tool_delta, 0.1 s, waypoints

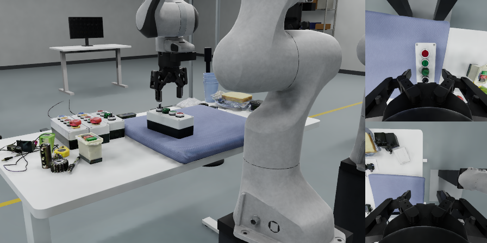R 356 110 1249, 1 100 1, 64 0 -76, 85. L -45 261 1190, -1 100 0, -72 -1 -70, 85. Camera 425, 0 28 96, 100 0 0

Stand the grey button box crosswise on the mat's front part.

L497497505501500501500
